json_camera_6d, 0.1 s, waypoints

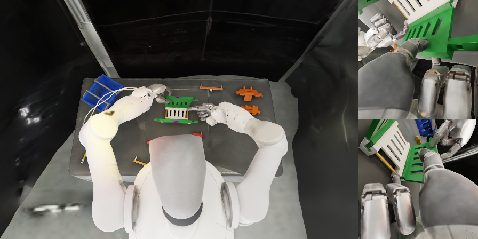R 64 -51 1240, -97 17 16, -16 1 -99, 58, tips -55 -61 201, -52 -130 201, -25 -77 96, -5 -80 91, 13 -87 82. L -57 -124 1227, 50 36 78, 1 -91 41, 14, tips -42 83 193, -42 107 193, -25 77 98, -4 79 93, 14 85 83. Camera 1210, 0 -32 -95
{"right": {"position": [0.064, -0.051, 1.240], "rotation": [0.169, 0.985, -0.023, -0.165, 0.006, -0.986], "gripper": 0.058, "thumb": [-0.055, -0.061, 0.201], "index": [-0.052, -0.130, 0.201], "middle": [-0.025, -0.077, 0.096], "ring": [-0.005, -0.080, 0.091], "little": [0.013, -0.087, 0.082]}, "left": {"position": [-0.057, -0.124, 1.227], "rotation": [-0.863, 0.200, 0.463, 0.012, -0.910, 0.415], "gripper": 0.014, "thumb": [-0.042, 0.083, 0.193], "index": [-0.042, 0.107, 0.193], "middle": [-0.025, 0.077, 0.098], "ring": [-0.004, 0.079, 0.093], "little": [0.014, 0.085, 0.083]}}

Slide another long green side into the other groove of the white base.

{"right": {"position": [0.063, -0.051, 1.240], "rotation": [0.170, 0.985, -0.024, -0.172, 0.005, -0.985], "gripper": 0.060, "thumb": [-0.055, -0.061, 0.201], "index": [-0.052, -0.130, 0.201], "middle": [-0.025, -0.077, 0.096], "ring": [-0.005, -0.080, 0.091], "little": [0.013, -0.087, 0.082]}, "left": {"position": [-0.056, -0.124, 1.227], "rotation": [-0.863, 0.200, 0.464, 0.013, -0.909, 0.416], "gripper": 0.023, "thumb": [-0.042, 0.083, 0.193], "index": [-0.042, 0.107, 0.193], "middle": [-0.025, 0.077, 0.098], "ring": [-0.004, 0.079, 0.093], "little": [0.014, 0.085, 0.083]}}
